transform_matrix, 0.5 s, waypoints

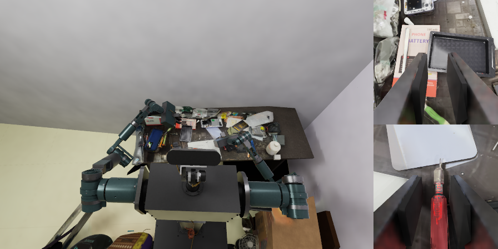R 474 -198 18, 49 19 -85, 36 -93 1, 22. L 556 95 117, 7 -60 -80, -100 -1 -8, 16. Camera -182 5 1274, 52 3 -85, 3 -100 -1
right matrix: 0.789 0.365 0.495 0.474 0.314 -0.931 0.186 -0.198 0.529 0.009 -0.849 0.018; gripper: 0.022
left matrix: -0.040 -0.997 0.073 0.556 -0.801 -0.012 -0.598 0.095 0.597 -0.083 -0.798 0.117; gripper: 0.016

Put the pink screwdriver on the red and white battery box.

right matrix: 0.788 0.365 0.495 0.474 0.314 -0.931 0.186 -0.198 0.529 0.009 -0.849 0.018
left matrix: 0.283 -0.947 0.150 0.474 -0.845 -0.320 -0.429 0.187 0.454 -0.006 -0.891 0.139; gripper: 0.015
